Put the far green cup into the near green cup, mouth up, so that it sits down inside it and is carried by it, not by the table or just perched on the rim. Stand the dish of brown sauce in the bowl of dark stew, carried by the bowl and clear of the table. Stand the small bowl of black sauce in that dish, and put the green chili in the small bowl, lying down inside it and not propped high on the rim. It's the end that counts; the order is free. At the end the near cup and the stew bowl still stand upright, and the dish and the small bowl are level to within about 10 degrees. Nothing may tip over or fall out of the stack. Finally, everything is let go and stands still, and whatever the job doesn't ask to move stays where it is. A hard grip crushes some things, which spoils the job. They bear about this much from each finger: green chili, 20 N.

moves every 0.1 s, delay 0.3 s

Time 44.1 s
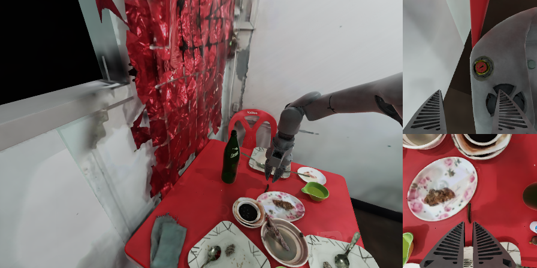C533 R582656379500600500418500558017e601537308 L437745260495598519599506492119e430597192 E500533

R500506499
R500500502
R501499503
R501499503
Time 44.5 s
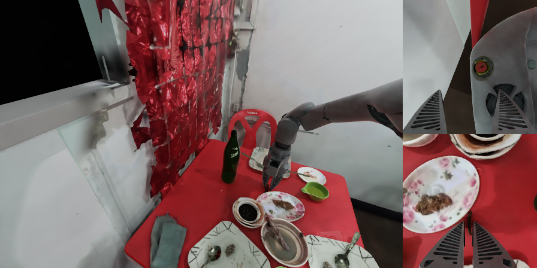C533 R580664376499600499418500558017e600540308 L437745260495598519599506492119e430597192 E500533

R501499503
R500500502
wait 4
R500501501
R500503501501500500500
R500504500
R500503499
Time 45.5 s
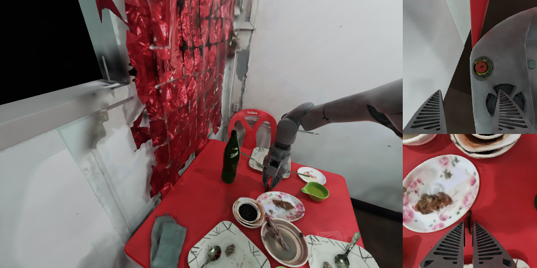C533 R580664377500600500418500558017e600540308 L437745260495598519599506492119e430597192 E500533

R502502499
R502503499
R502503499
R502503499
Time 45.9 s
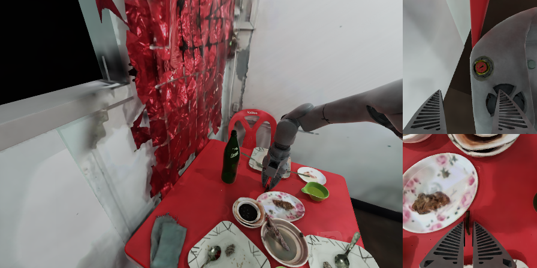C533 R580665378500600501418499558017e600540308 L437745260495598519599506492119e430597192 E500533

R501502499
hold
R501501498500500500490
R501501498500500500490
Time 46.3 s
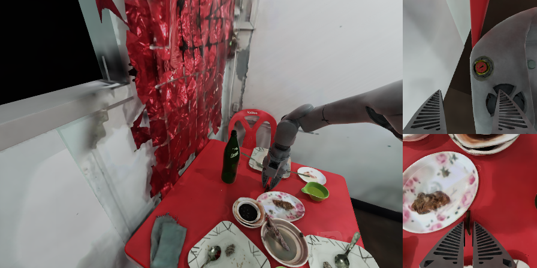C533 R580666378500600501418499558017e600541308 L437745260495598519599506492119e430597192 E500533

hold
hold
hold
hold
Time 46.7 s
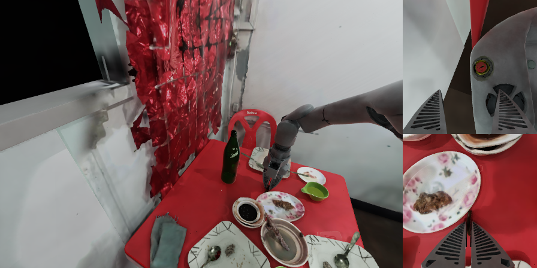C533 R581666377500600501418500558008e601541308 L437745260495598519599506492119e430597192 E500533

R498496500
R498492500
R500488501
R502485501
R501484501
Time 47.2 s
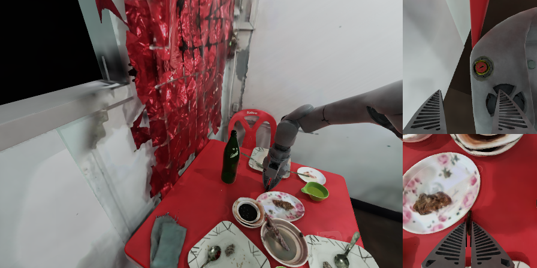C533 R580666377500600501418499557008e601540307 L437745260495598519599506492119e430597192 E500533

R501484501
R500484500
R500485499
R497486497
